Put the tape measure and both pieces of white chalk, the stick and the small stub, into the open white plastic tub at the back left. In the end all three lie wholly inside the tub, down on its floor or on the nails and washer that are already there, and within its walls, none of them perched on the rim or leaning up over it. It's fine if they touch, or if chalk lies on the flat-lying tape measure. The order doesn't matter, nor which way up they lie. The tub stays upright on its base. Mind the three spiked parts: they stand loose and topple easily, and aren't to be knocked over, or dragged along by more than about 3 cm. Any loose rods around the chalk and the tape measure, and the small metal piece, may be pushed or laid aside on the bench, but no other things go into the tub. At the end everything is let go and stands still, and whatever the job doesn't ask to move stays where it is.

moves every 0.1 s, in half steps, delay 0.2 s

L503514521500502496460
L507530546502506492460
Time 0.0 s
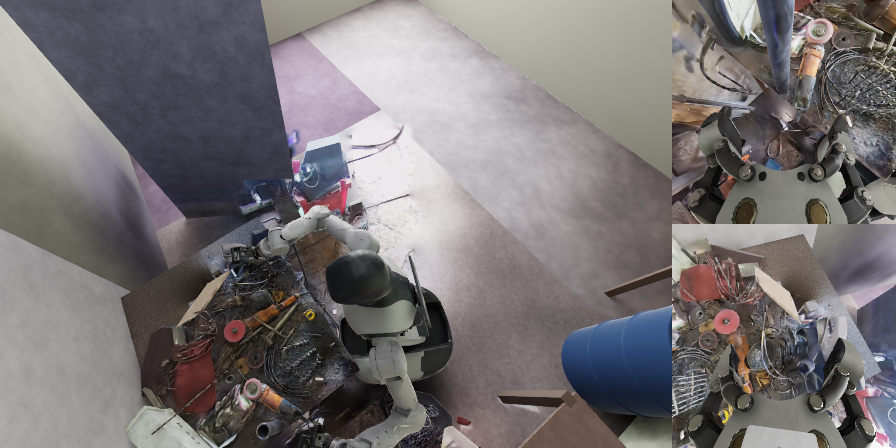C563 R390848379422559479473499596122e479856443 L468875214422560517523502597121e575880233

L511556579504516473460e534456474
L515570598506522456460e527422440
L516586605503520444460
L512594601500512440461
L513592602494498448476e457400424
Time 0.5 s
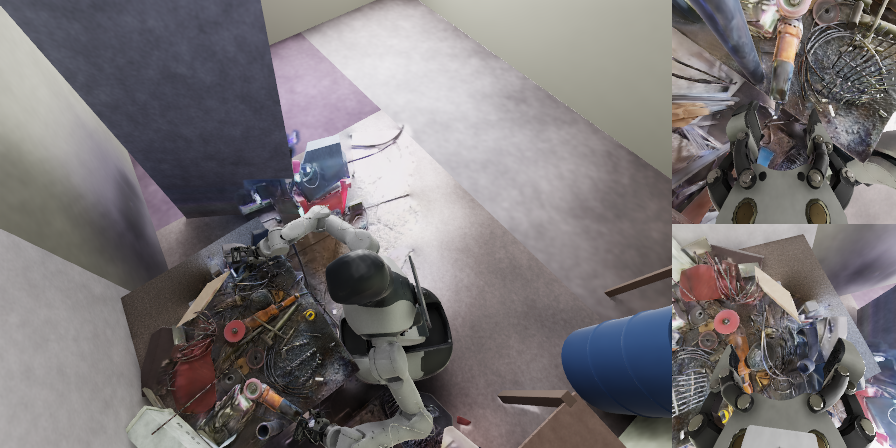C563 R390848379422559479473499596121e479856443 L470886230439575526532493595056e578871227

L520588598487488458490e446384428
L538586596482484469500
L547580591479480479500
L544562579481484489500
L540552559483488494500
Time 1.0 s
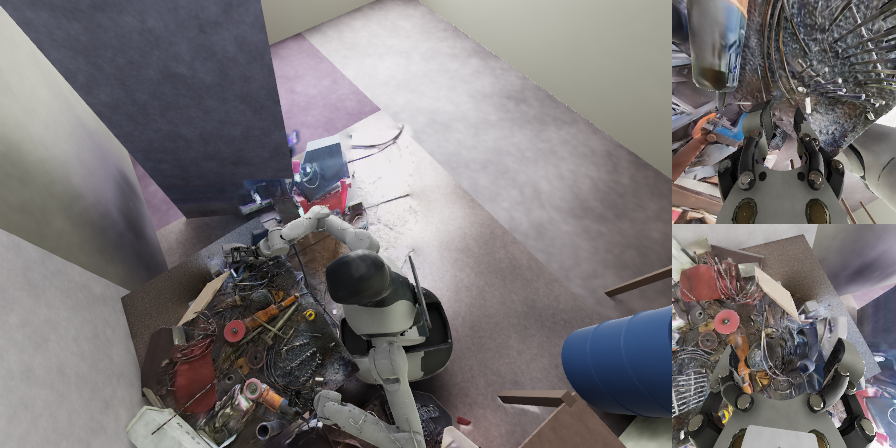C563 R390848379422559479473499596121e479856443 L475908254468594515515490598025e566850212

L522540542489492499500
L514534536
L506518516
L502506505
hold
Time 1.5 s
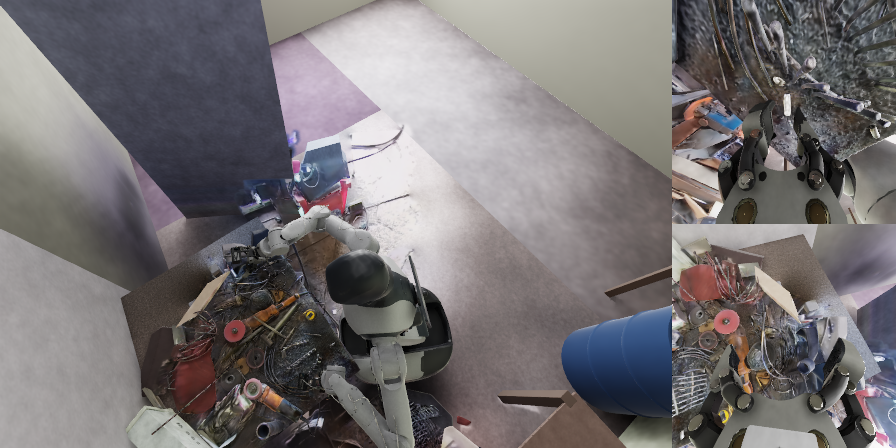C563 R390848379422559479473499596121e479856443 L482920265471596502506500600025e557851210

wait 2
L497502501
L497506501
L497510501
L496512503498498499500
L496510503
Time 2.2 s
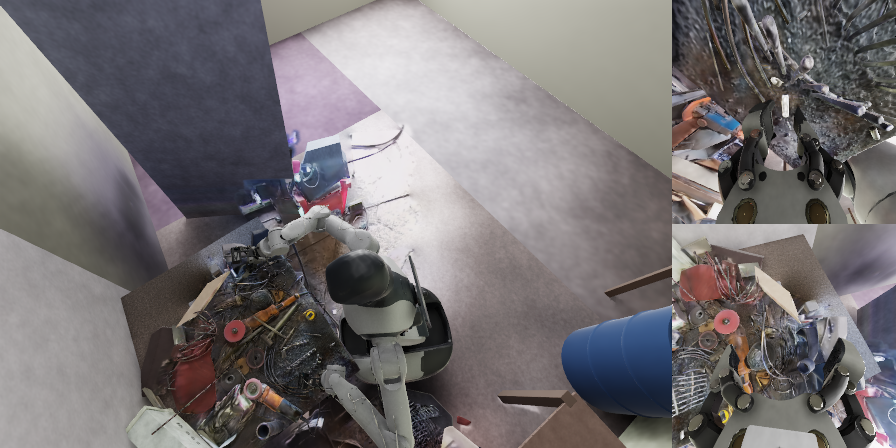C563 R390848379422559479473499596121e479856443 L481921266471596502506500600025e557852211

L496510505
L496510500
L497510501
L499508502
L499506502
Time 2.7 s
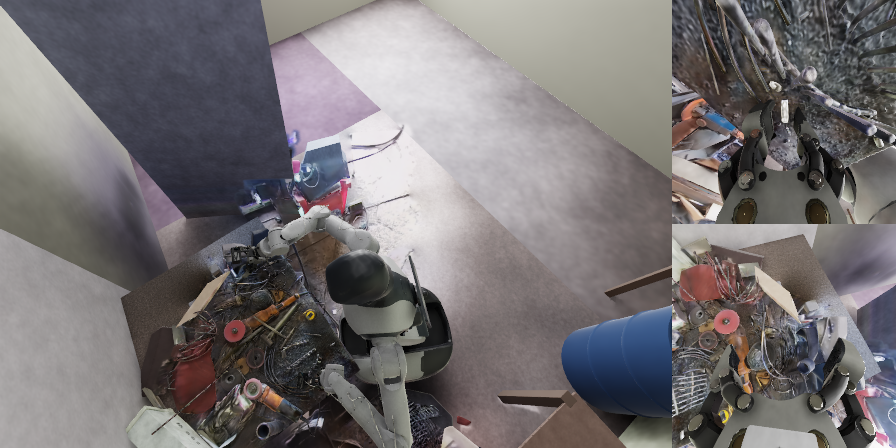C563 R390848379422559479473499596121e479856443 L480923266471596501505500600025e556855212

L500506500
L500506500
L502508501
L502508501
L502508501
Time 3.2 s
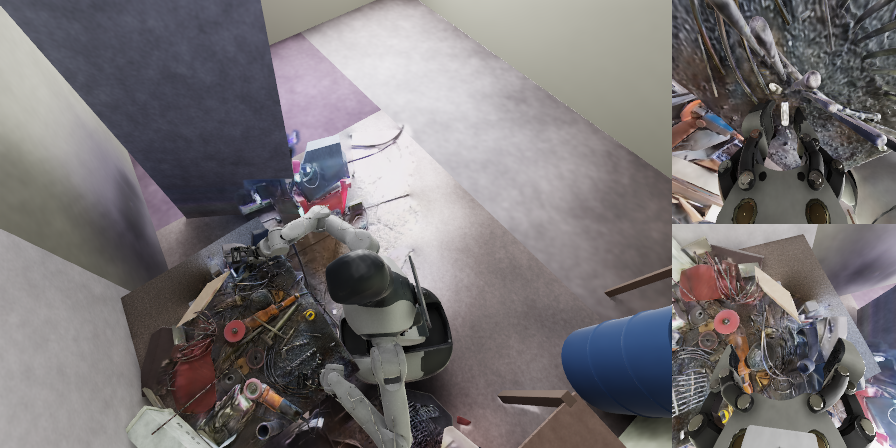C563 R390848379422559479473499596121e479856443 L480925266471596501505501600025e556856212

L502508501
L502510501
L500500500
L500500500500500500500
hold
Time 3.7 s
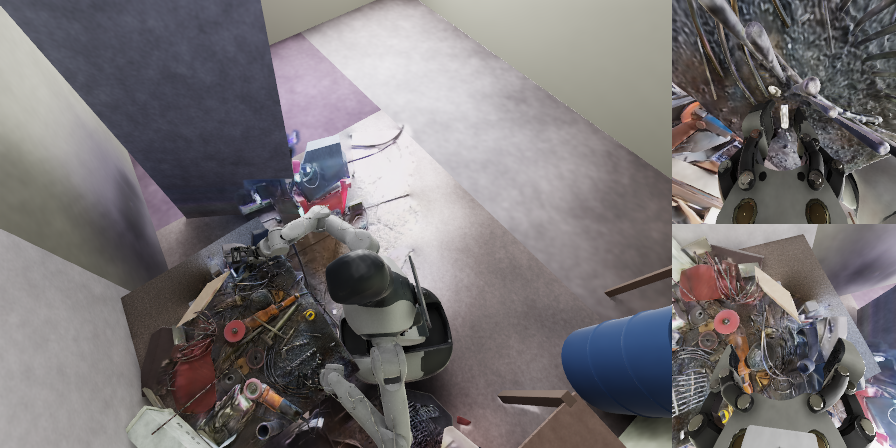C563 R390848379422559479473499596121e479856443 L479925266470595501505501600025e557857212

hold
L502504501
L502506501
L502504501500500500475
L503504499501500498475
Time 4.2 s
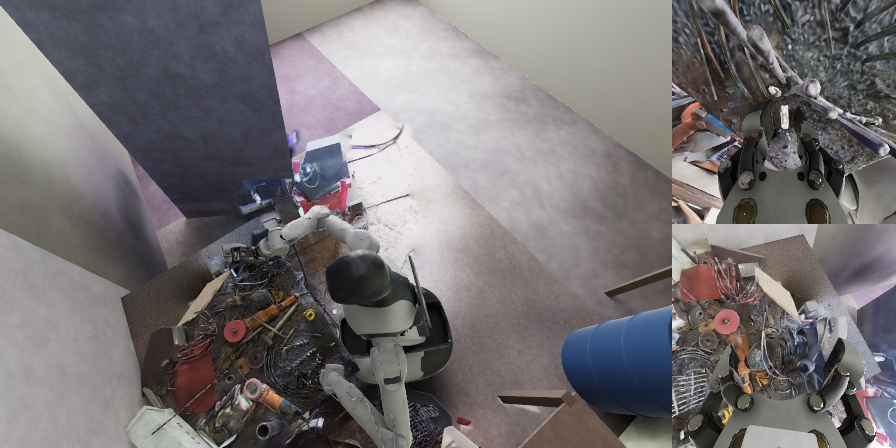C563 R390848379422559479473499596121e479856443 L479925266470595501505501600025e556857212

L504504500501500498487
L502504501500500500491
L502504501500500500491
L503504499501500498491
L504492500
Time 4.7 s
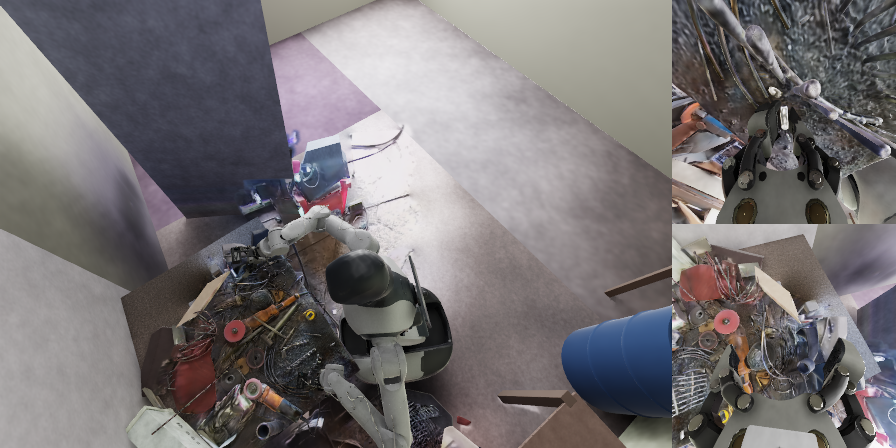C563 R390848379422559479473499596121e479856443 L479925266469595501506501600010e557857212

L504482500
L500472500
L496466498
L495476497
L495490497
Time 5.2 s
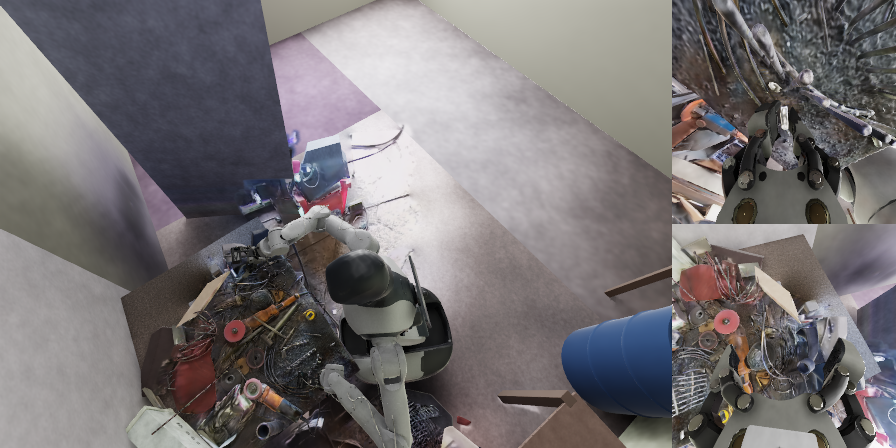C563 R390848379422559479473499596121e479856443 L480922266471596502506500600010e556855212

hold
hold
L488480483496498503508
L479462465496494505500
L446446441492488512500
L421444424488486516500
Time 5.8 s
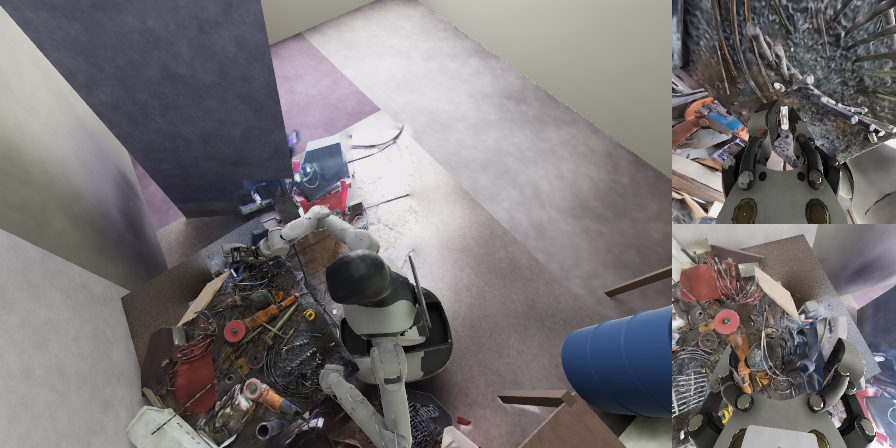C563 R390848379422559479473499596121e479856443 L478918264470595500505501600010e555854211

L397442428484482524500
L384440440483478527500e439526506
L377446461485478526500e417534516
L371448469484478528500
L370454480487476527500
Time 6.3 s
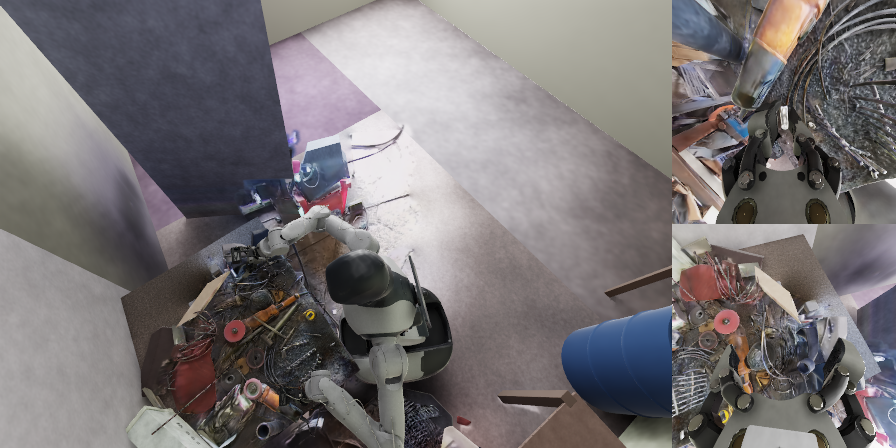C563 R390848379422559479473499596121e479856443 L456904247455588482487513598010e547855212

L368460483489474523500
L366472483492474521500
L365482480496474518500
L369498473501476516500
L370510466505478513500
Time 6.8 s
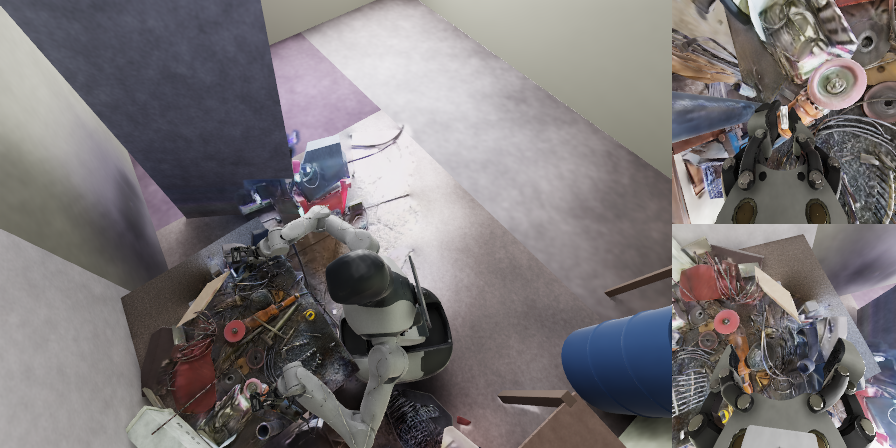C563 R390848379422559479473499596121e479856443 L426895241445575463463518591010e524863220

L379532456510478507500
L384544451513480504500e425518591
L402562446514484502500e435512589
L418576450519486502500
L442576454515490501500
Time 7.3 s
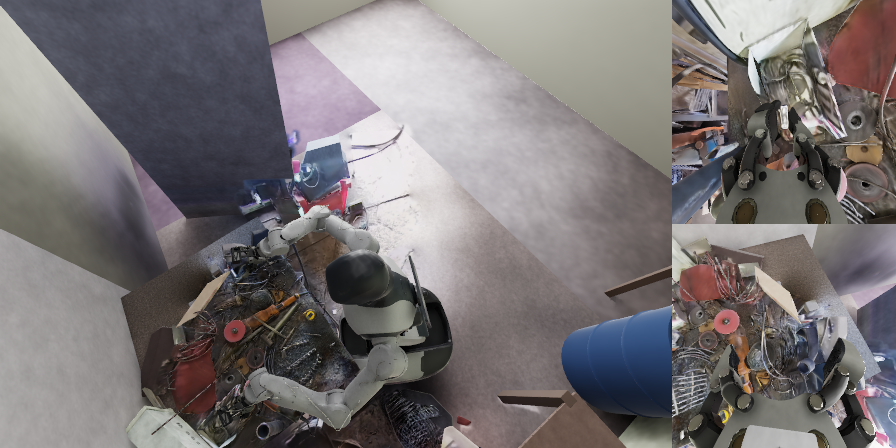C563 R390848379422559479473499596121e479856443 L391901229446571456444509582010e502867240

L456566466512494499500
L473552478507496499500
L482538487
L491518496500498500514
L497504501501498498508
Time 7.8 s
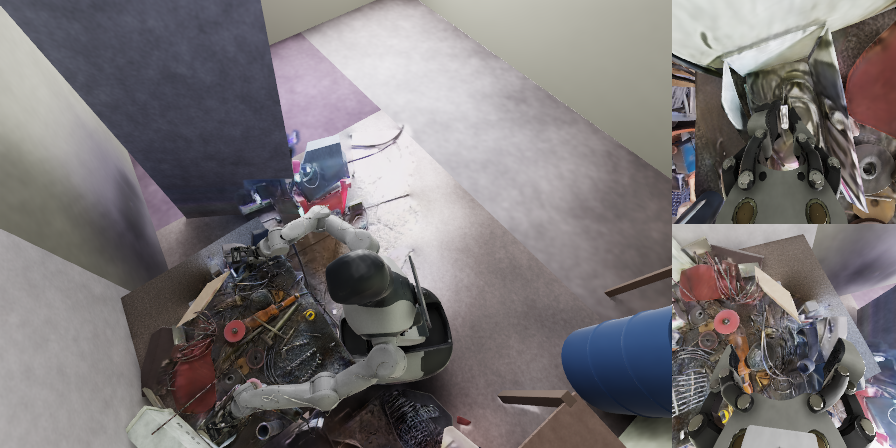C563 R390848379422559479473499596121e479856443 L378917220448575459439500579010e490862253

hold
hold
hold
hold
hold
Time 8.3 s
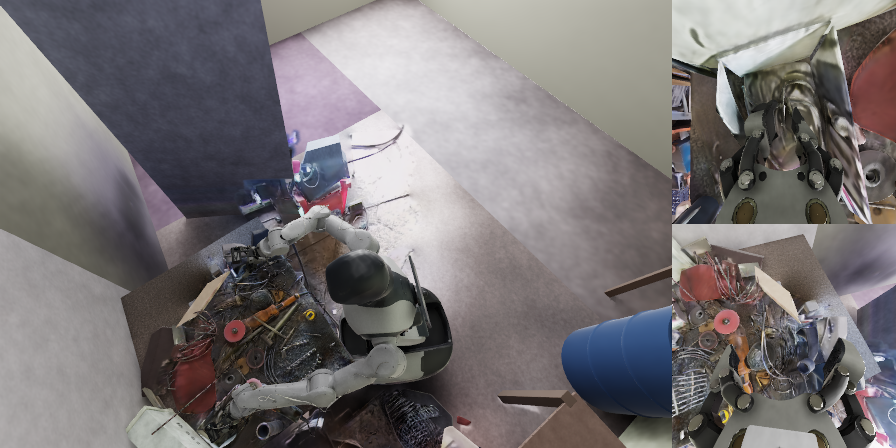C563 R390848379422559479473499596121e479856443 L377918219449575459438501579019e488859256

hold
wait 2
L511478510499502502500
L524454520
L547432536490506502500
L564420553485512504500
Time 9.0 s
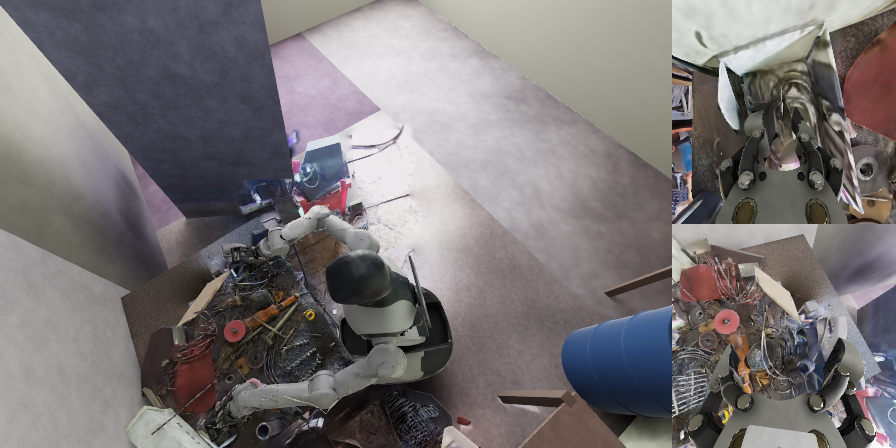C563 R390848379422559479473499596121e479856443 L378915221448575460439500579019e491862253

L582426566483518503500
L595436565484520501500
L609452559487524496500e578522440
L620464551488528492500e583516442
L630486538495528487500
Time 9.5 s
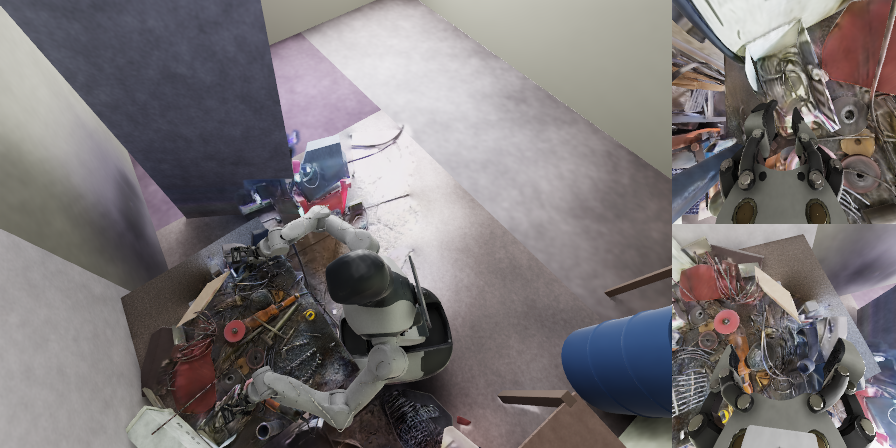C563 R390848379422559479473499596121e479856443 L395897233443570457446507584019e505870238

L633498528499530484500
L635514518502528477500
L637526515504524473500
L633536508509520471500
L634548513513518468500
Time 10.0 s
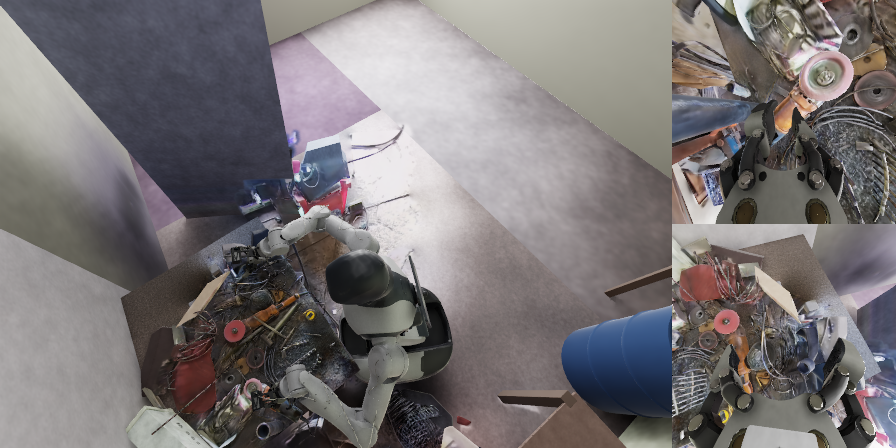C563 R390848379422559479473499596121e479856443 L430894244444578472474515595019e530867221

L626554518518508471500e583444465
L623560530524500474500e578438471
L611562542526492479500
L600564555527486484500
L575558560526482492500
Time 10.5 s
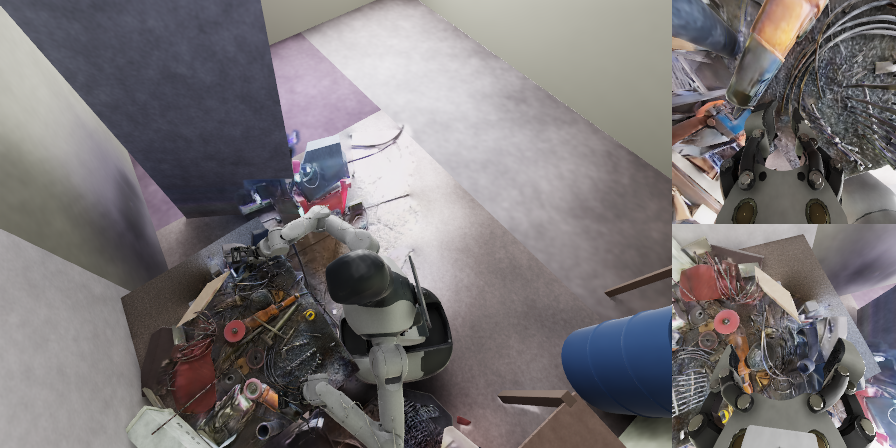C563 R390848379422559479473499596121e479856443 L462907251462592492484502599019e551856212

L555552562521480499500
L529542550514488502500
L515536534508494502500
L508522515
L507510508
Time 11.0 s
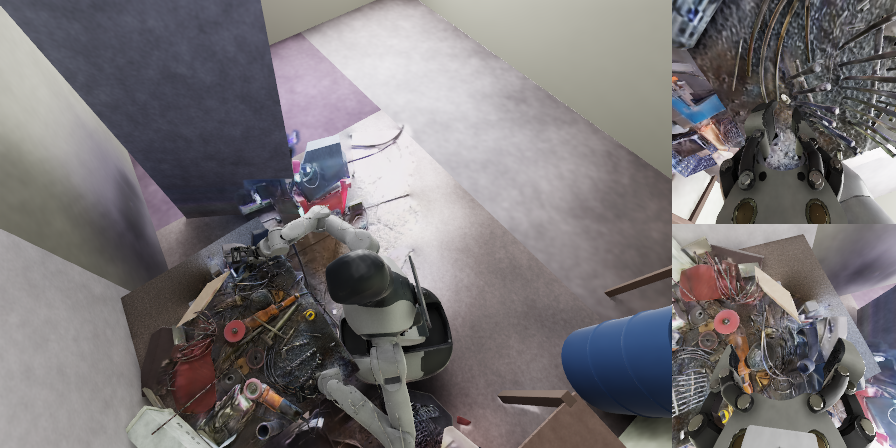C563 R390848379422559479473499596121e479856443 L474918263464593504472486595019e562860215

L504504502
hold
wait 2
L501506498
L501508498
L502512501
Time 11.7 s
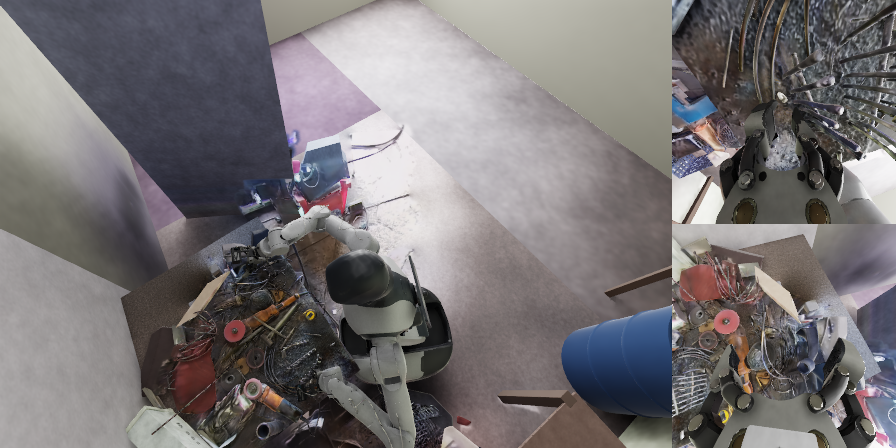C563 R390848379422559479473499596121e479856443 L475920265464593504471484594019e563862216

L502512501e511522514
L502512501e512526517
L504512502
L502510501
L500508500
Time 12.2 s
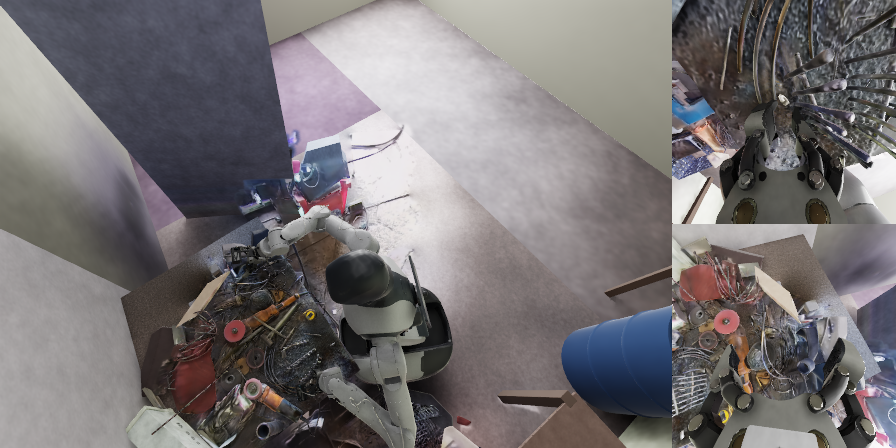C563 R390848379422559479473499596121e479856443 L475923265464593504471484594019e564866218

L502508501
L500506500e509518513
L502508501e510520516
L501508503
L502508501
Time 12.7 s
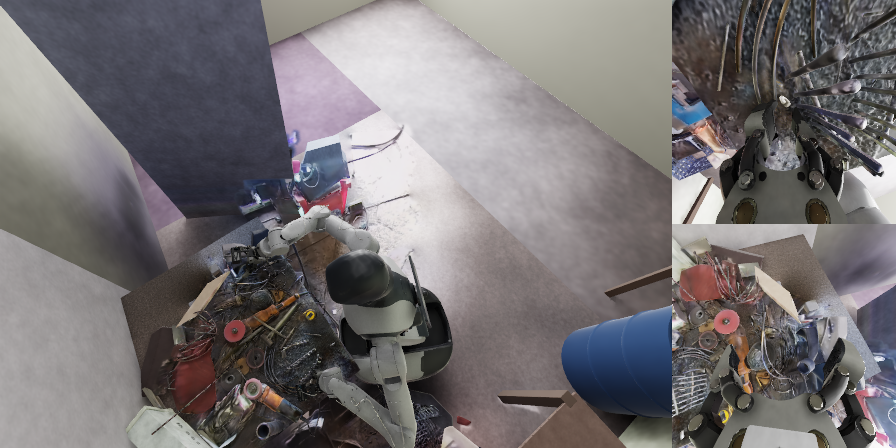C563 R390848379422559479473499596121e479856443 L475925265463593504471485594019e565868220

L500500500
L500500500500500500500
hold
hold
L496502498
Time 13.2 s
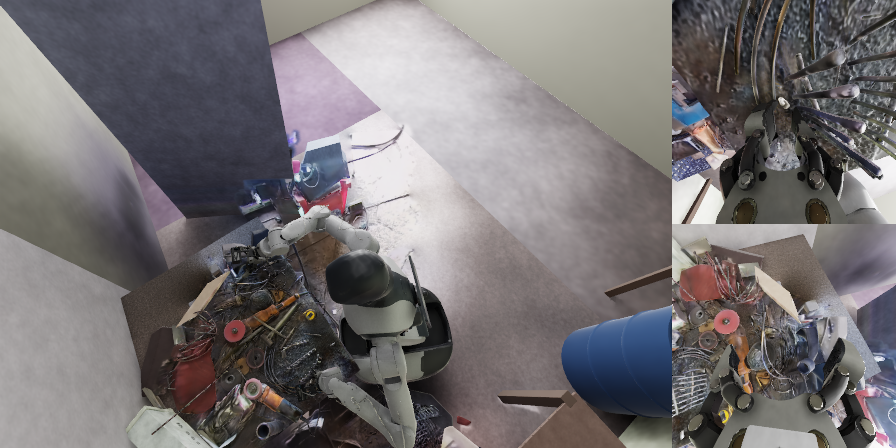C563 R390848379422559479473499596121e479856443 L474925265463593504471484594018e565869221

L489504495
L485504495
L487506496
L493506497501500498482
L500500500500500500500
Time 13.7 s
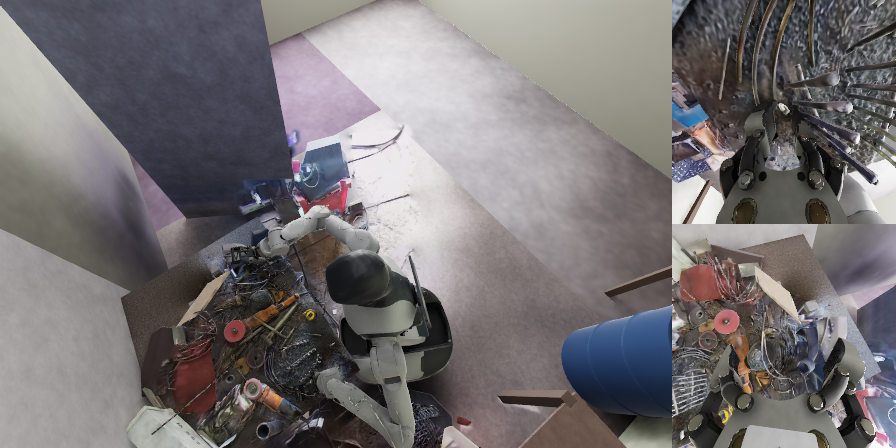C563 R390848379422559479473499596121e479856443 L472925264462593504471484594018e564870221

L500500500500500500508
L502502501500500500508
L501502498500500500506
hold
hold
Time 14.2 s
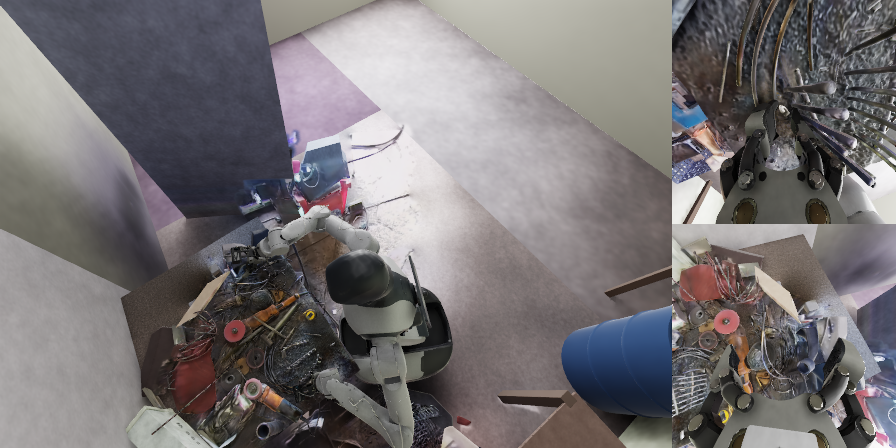C563 R390848379422559479473499596121e479856443 L471925264462592504471484594017e563870221

L502500501502500496500
L502498501503500495500
L502496496
L504496495
L504502497
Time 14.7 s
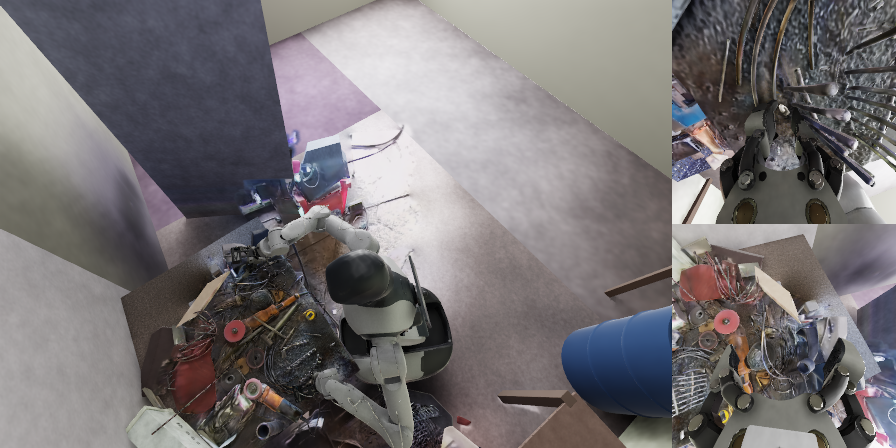C563 R390848379422559479473499596121e479856443 L472925264464593505471483594018e563870221

L502506501
L502504501500500500482
L501502503500500500482
L501502503500500500491
L501502503501500498491
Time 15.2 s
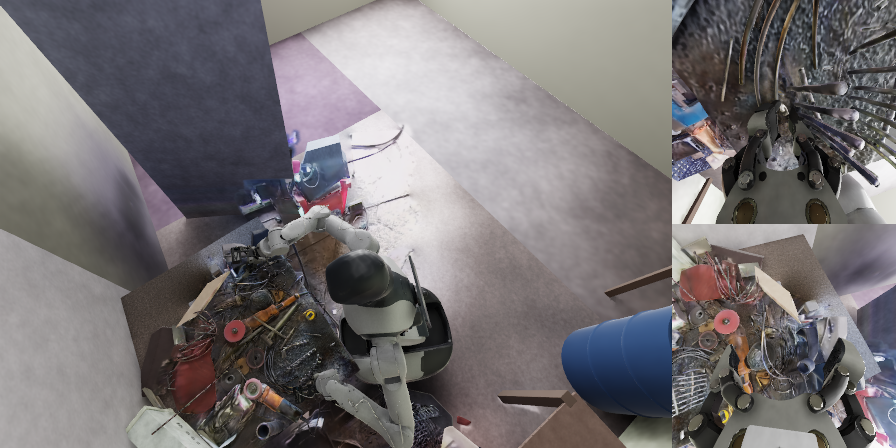C563 R390848379422559479473499596121e479856443 L472925263464593505470484594010e563870220

L501500503501500498491
L507482499
L512464494
L503472493
L500490496
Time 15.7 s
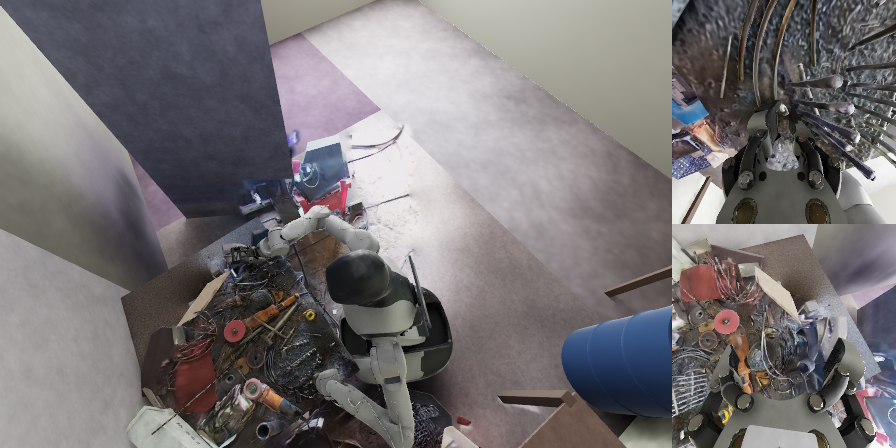C563 R390848379422559479473499596121e479856443 L473923264465593506470483594010e563869220

hold
hold
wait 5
L495476487495502502491
L492454474489502504491
L460432450476506513491
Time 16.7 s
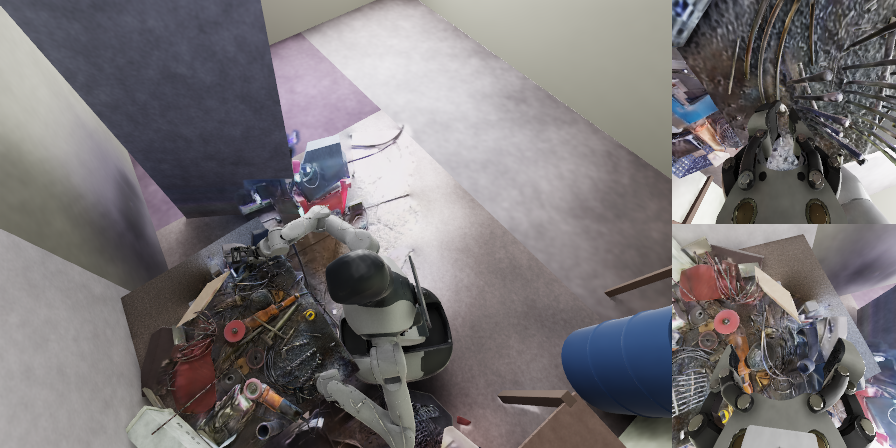C563 R390848379422559479473499596121e479856443 L474920263465593505471484594010e563867219

L434424433467508518491
L405426439467506522491
L389434454469502523491
L377444470477498520491e399504503
L371448483482496518491e395514516
